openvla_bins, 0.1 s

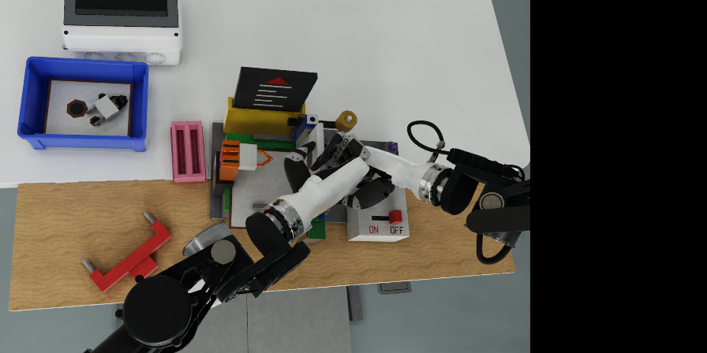R 104 26 710, -91 42 6, -37 -86 34, 16, tips -110 118 150, -123 161 166, -106 114 121, -122 112 104, -143 110 95. L 79 -46 670, -12 -54 83, 98 4 17, 9, tips 48 119 186, 51 165 196, 52 125 145, 71 129 131, 93 133 126. Camera 774, 17 -29 -94

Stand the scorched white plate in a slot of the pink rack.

128 128 128 128 128 128 0 128 128 128 128 128 128 128 128 128 128 128 128 128 128 128 128 128 127 128 128 128 0 128 128 128 128 128 128 128 128 128 128 128 128 128 128 128
